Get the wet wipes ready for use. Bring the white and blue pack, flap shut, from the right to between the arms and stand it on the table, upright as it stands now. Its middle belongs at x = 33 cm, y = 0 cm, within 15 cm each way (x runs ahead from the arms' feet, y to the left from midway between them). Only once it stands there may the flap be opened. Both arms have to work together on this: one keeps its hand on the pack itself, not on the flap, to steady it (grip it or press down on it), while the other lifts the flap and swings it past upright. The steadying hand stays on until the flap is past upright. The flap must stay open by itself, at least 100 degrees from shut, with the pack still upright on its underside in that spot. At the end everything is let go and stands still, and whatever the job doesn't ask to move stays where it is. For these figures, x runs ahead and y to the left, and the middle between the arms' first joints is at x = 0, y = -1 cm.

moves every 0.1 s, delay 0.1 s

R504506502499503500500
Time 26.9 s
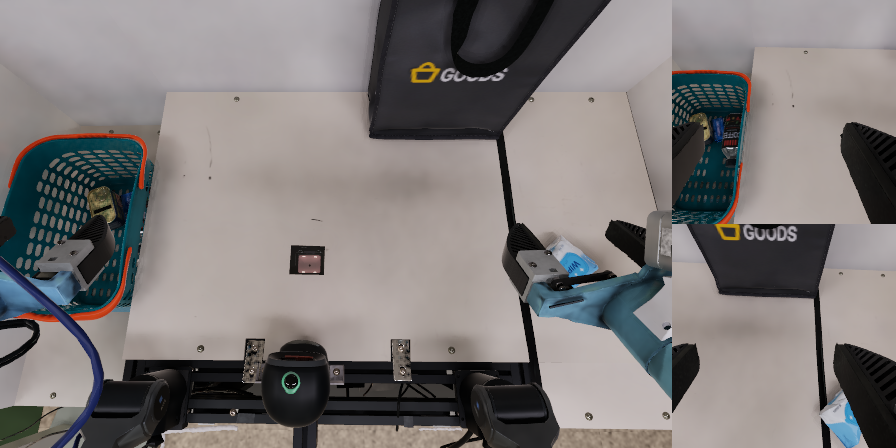C574 R565595277498565576600499504093 L422594277499563577600499502094

R509512503498506501500
R522528506495513502500
R533540509494520502500
R542554506492525503500
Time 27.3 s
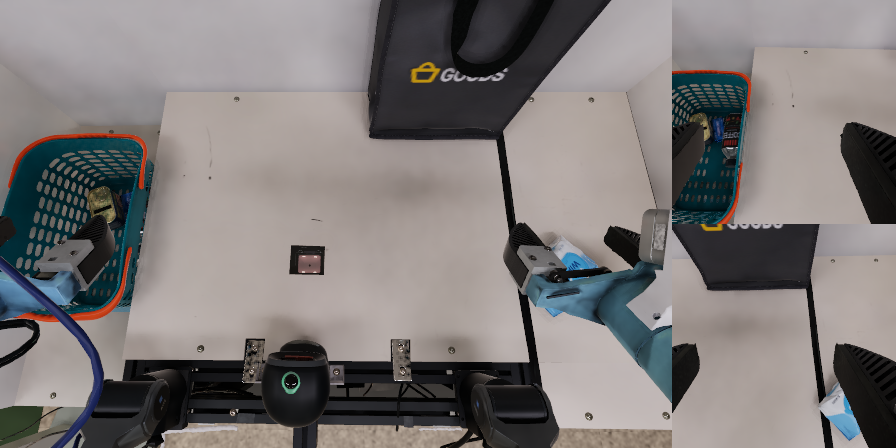C574 R569601277504568573600501494093 L422594277499563577600499502094

R548562503491529504500
R552566495491530503500
R550568489491530503500
R546567480491529503500
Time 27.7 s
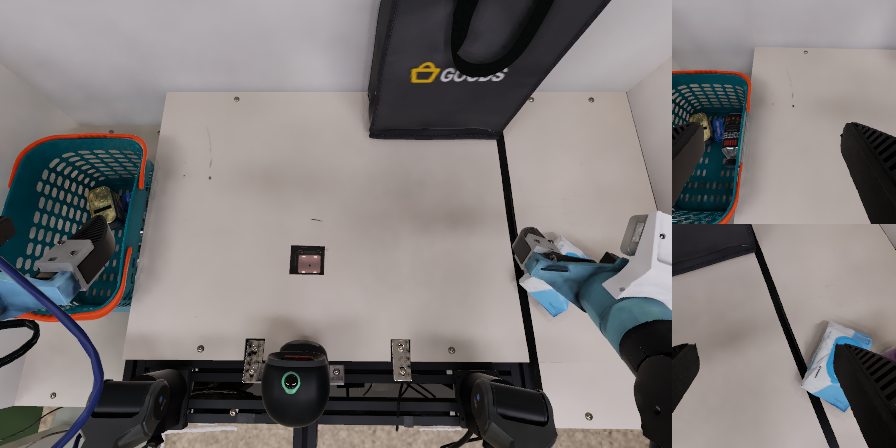C574 R583622277521576561593503463093 L422594277499563577600499502094

R543567474491529503500
R536561470492526503500
R530556468493524503500
R520541475496517502500
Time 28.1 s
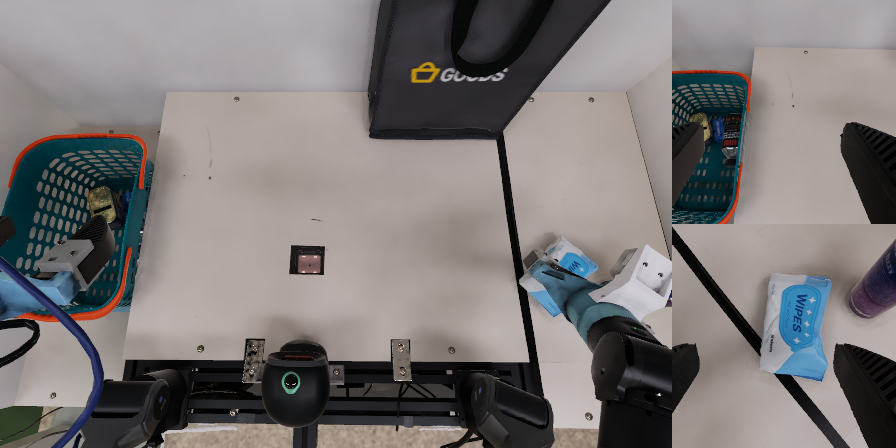C574 R595644268535583543576502435093 L422594277499563577600499502094

R513528482497511501500
R508514491498506500500
R506506496
R504502499
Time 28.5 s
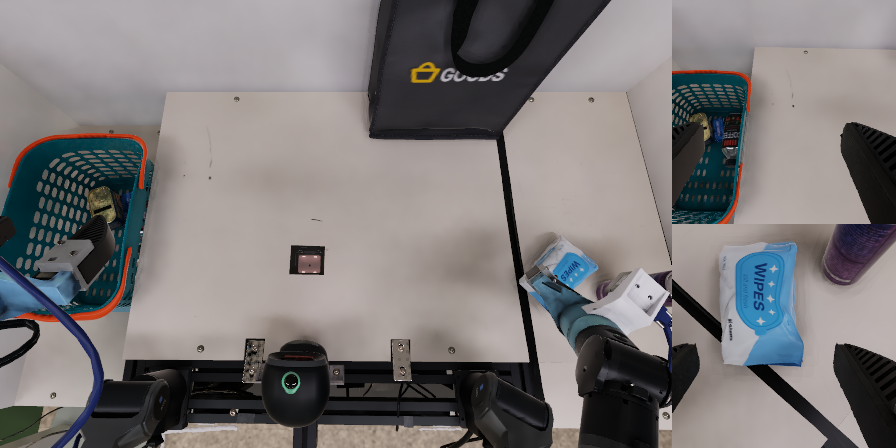C574 R599653262538585536567502426093 L422594277499563577600499502094

R503502499
R503502499
R503502499
R502502500
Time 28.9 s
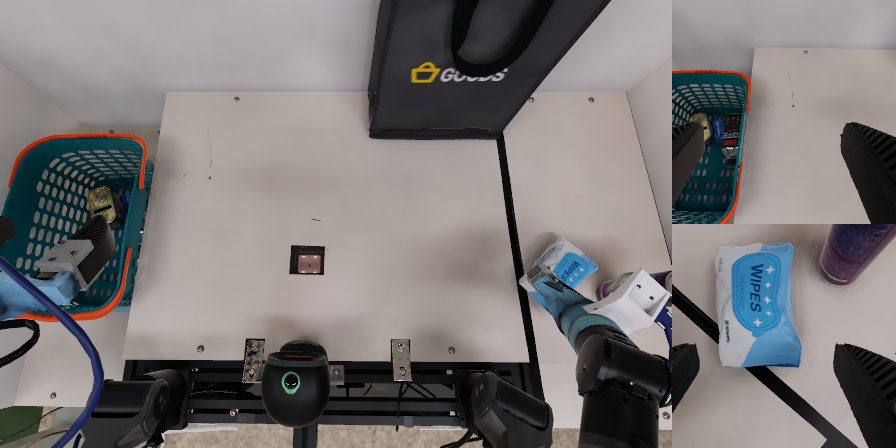C574 R599653262539585536566501425093 L422594277499563577600499502094

R501501500
hold
hold
hold
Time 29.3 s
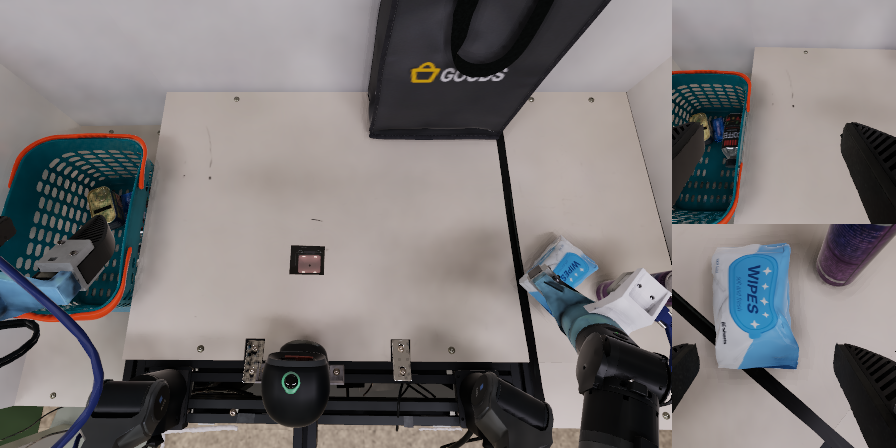C574 R600653262539585535566500425093 L422594277499563577600499502094

hold
R500505505
R501508510500499500500
R503514515
R504517519
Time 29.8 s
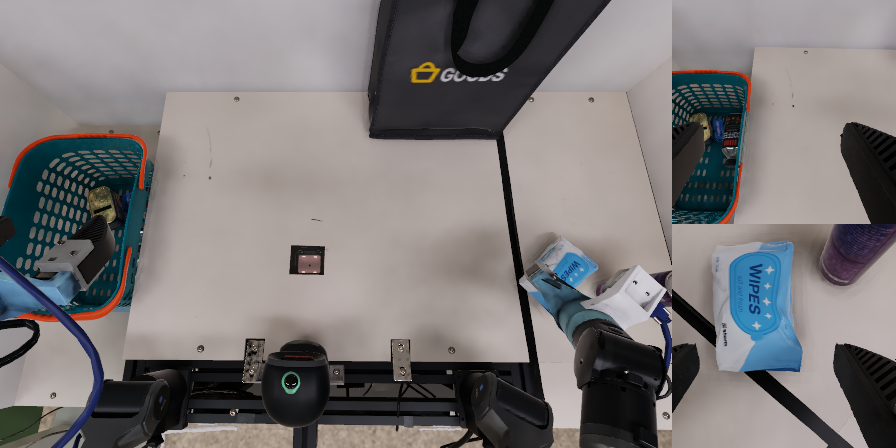C574 R600655263539586534566500425093 L422594277499563577600499502094

R505518516
R505518512
R506519509
R506520508
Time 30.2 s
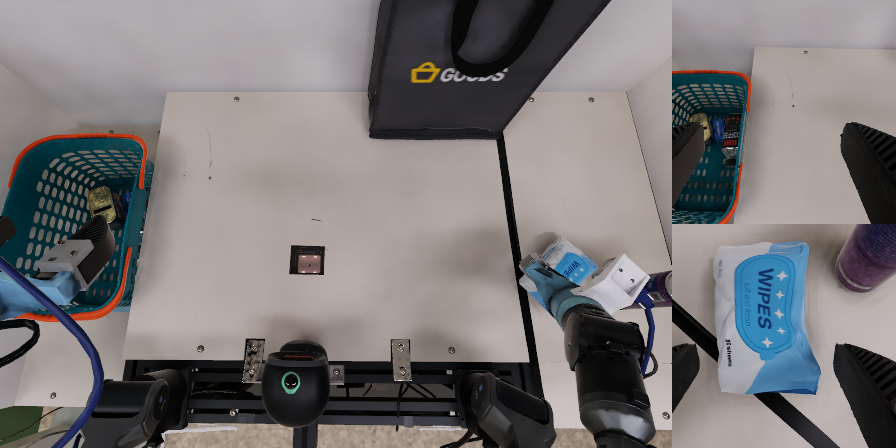C574 R602662268539586535567500426093 L422594277499563577600499502094

R508521508
R509521508
R509519508
R508516507
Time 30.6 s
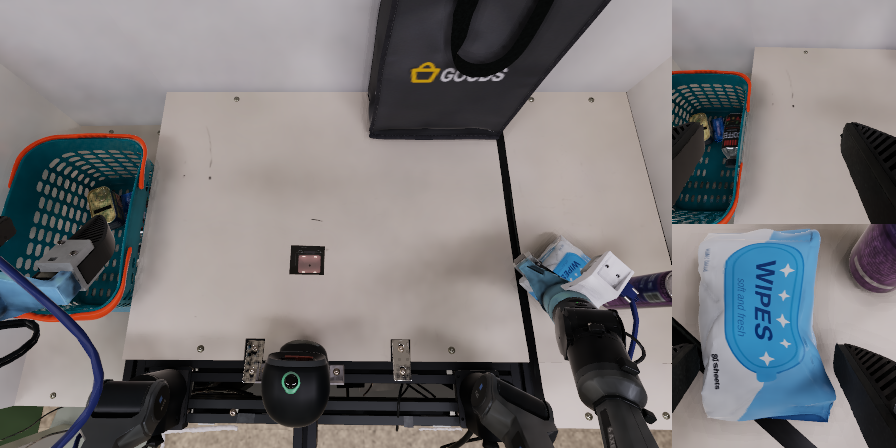C574 R604670270538586534567499426093 L422594277499563577600499502094

R505509504
R503504502
R502500500500500499466
R502500499500500500466
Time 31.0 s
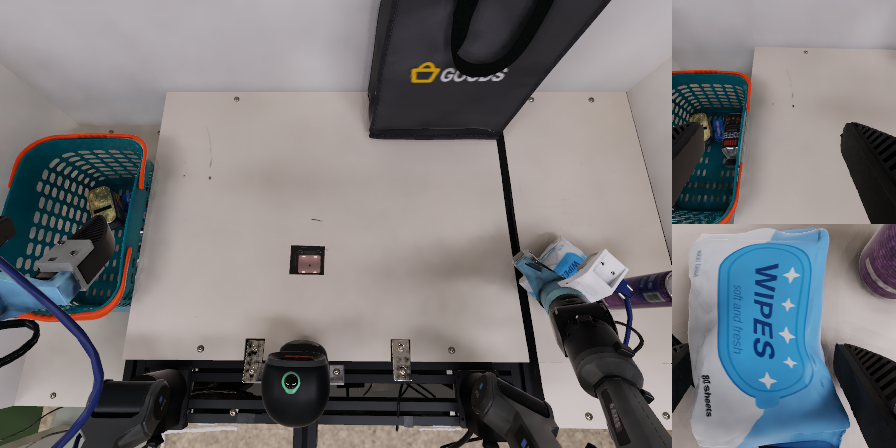C574 R605673272539585535567500426087 L422594277499563577600499502094

R501500498500501500479
R501500498500501500484
R501500498500501500485
R501500498500500500485
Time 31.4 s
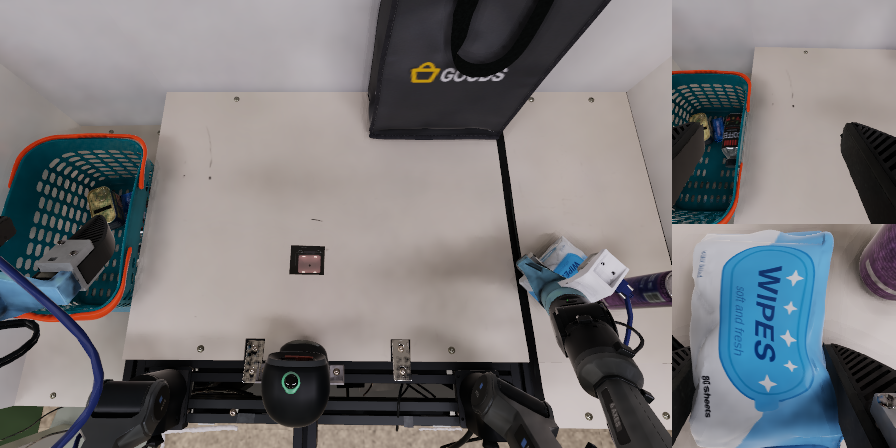C574 R605673272539585535567500426075 L422594277499563577600499502094

R501500499500500500485
R500495499
R500490499
R500479499
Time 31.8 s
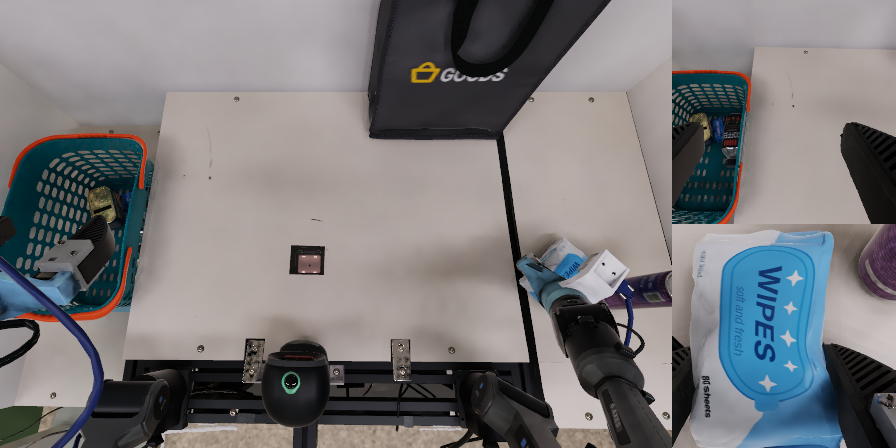C574 R605673272538586535568500426075 L422594277499563577600499502094

R502467501
R503465506
R503468510504500498490
R503477510504500498490
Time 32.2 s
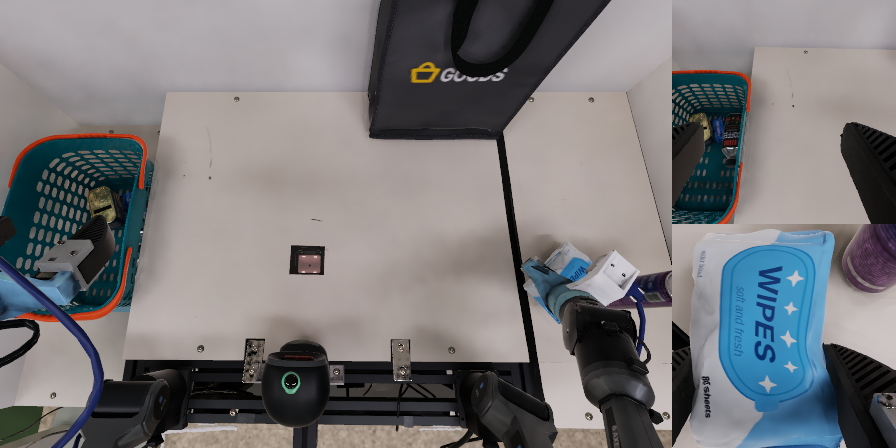C574 R604668269537587531567498426075 L422594277499563577600499502094

R504483510504500498490
R503486511505499498490
R503486512505499498490
R503486512505499498490
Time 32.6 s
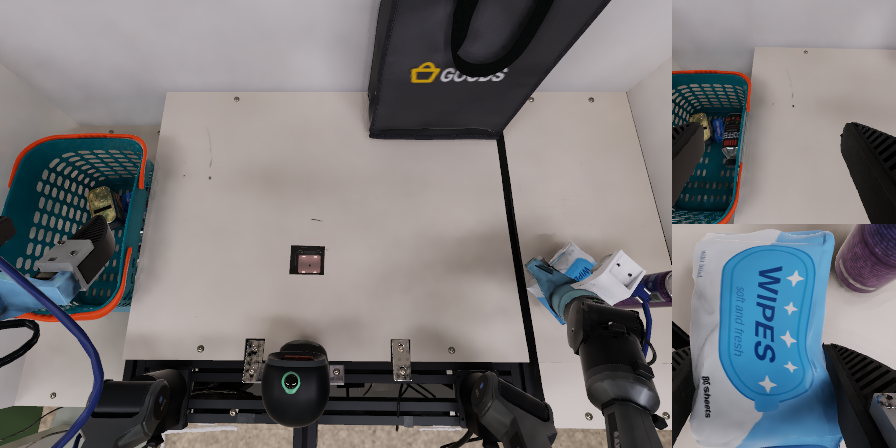C574 R604666268537588530566498425074 L422594277499563577600499502094

R503486512505499498490
R503489510504499498490
R502493506503499499490
R501496504
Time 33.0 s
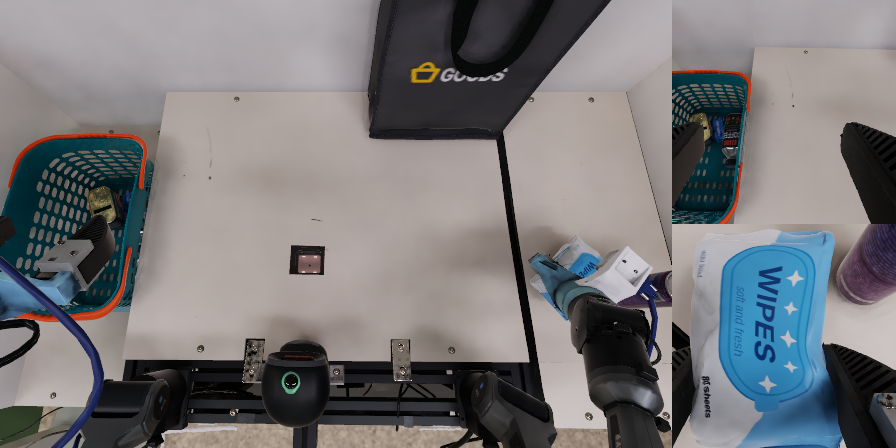C574 R605663271538586533566499425074 L422594277499563577600499502094

R500498503
R501499502
hold
hold
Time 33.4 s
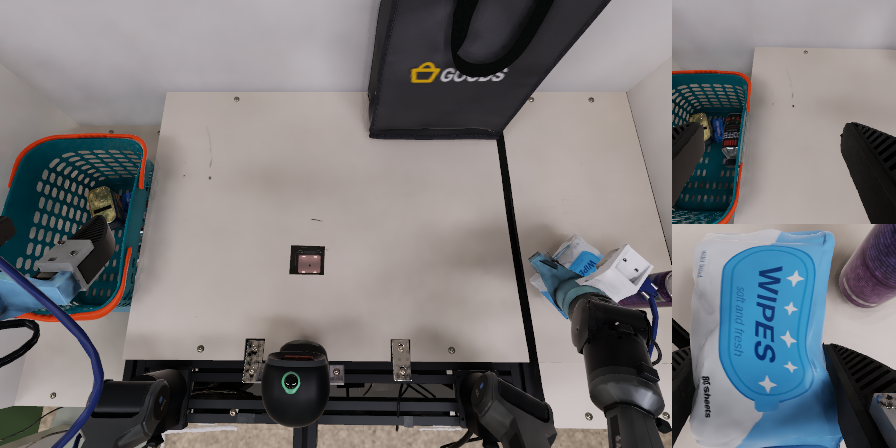C574 R605663271538586534567500426074 L422594277499563577600499502094

hold
hold
hold
hold
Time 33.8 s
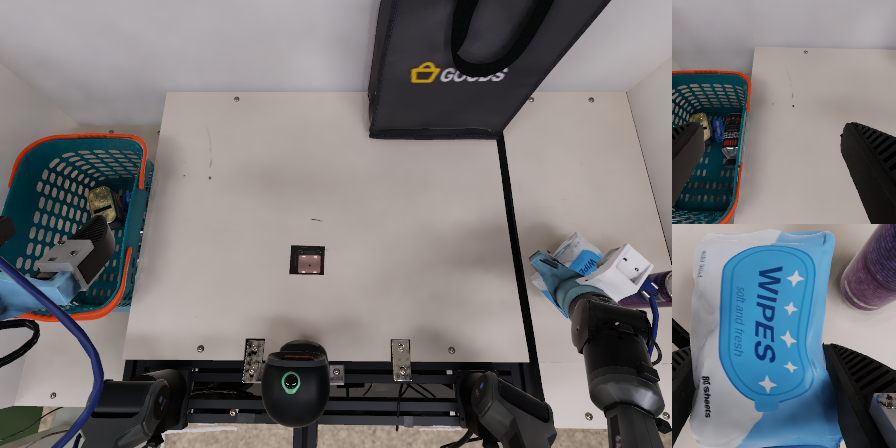C574 R605663272538586535567500426074 L422594277499563577600499502094

R492500502500497500490
R483500505500494500490
R463501511500486500490
R448503513499480500490
R433505515497475500490
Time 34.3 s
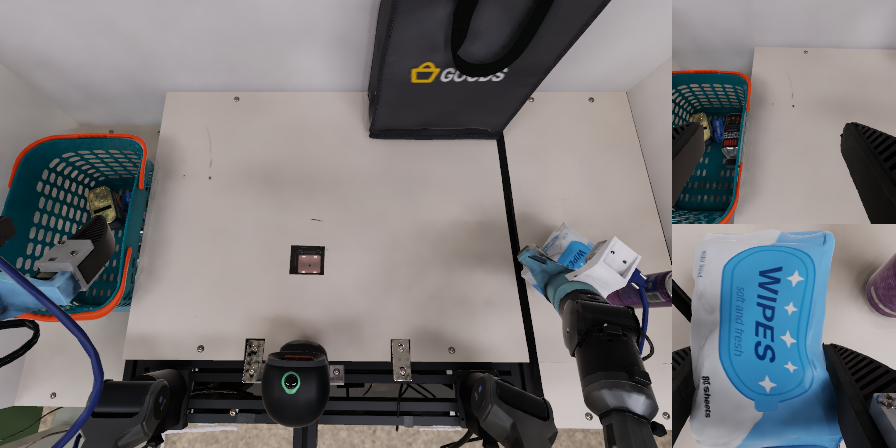C574 R598661276534584541575502434074 L422594277499563577600499502094

R426505517497472499490
R423504518498470499490
R423503519498470499490
R422503521498469498490
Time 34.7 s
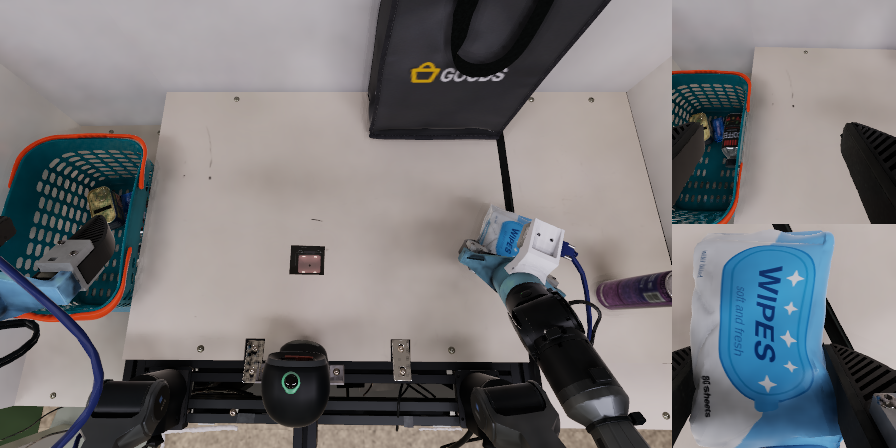C574 R572661283517584551593503463074 L422594277499563577600499502094

R422502523498469497490
R421502525499468498490
R419502526500467498490
R418502526501466498490
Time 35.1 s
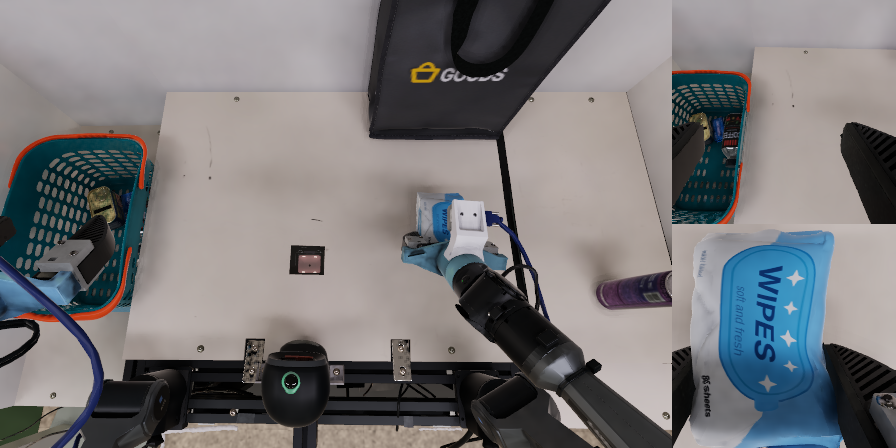C574 R545661292499585553600502498074 L422594277499563577600499502094

R417502524500466498490
R417503523500466499490
R417503523500466499490
R422504521500467499490
